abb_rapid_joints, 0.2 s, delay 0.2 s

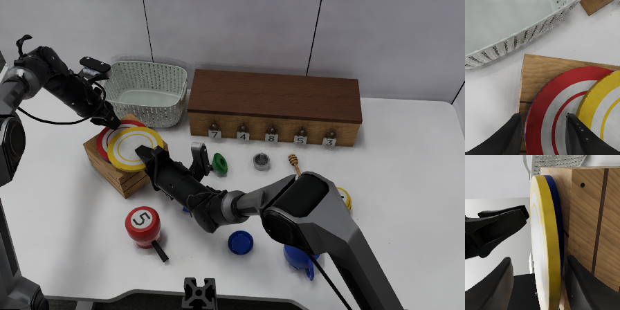R joints 55 136 -77 5 -46 85, 369 179 108, 63 76 -14, -10 -11 -99, 39. L joints 11 117 -92 -27 60 53, 457 277 122, 22 -36 -91, -57 -80 18, 31. Camera -205 -59 891, 61 5 -79, 9 -100 0
T_ROB_R: MoveAbsJ [54.6,136.1,-77.4,5.2,-45.7,85.0], vmax, fine, tool0;
T_ROB_R: g_MoveTo 39.0;
T_ROB_L: MoveAbsJ [10.7,116.9,-91.6,-26.9,59.6,52.7], vmax, fine, tool0;
T_ROB_L: g_MoveTo 31.2;

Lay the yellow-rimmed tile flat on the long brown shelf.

T_ROB_R: MoveAbsJ [54.5,135.3,-77.6,6.0,-43.8,84.3], vmax, fine, tool0;
T_ROB_R: g_MoveTo 37.8;
T_ROB_L: MoveAbsJ [11.6,116.2,-93.0,-26.7,59.5,53.1], vmax, fine, tool0;
T_ROB_L: g_MoveTo 29.9;
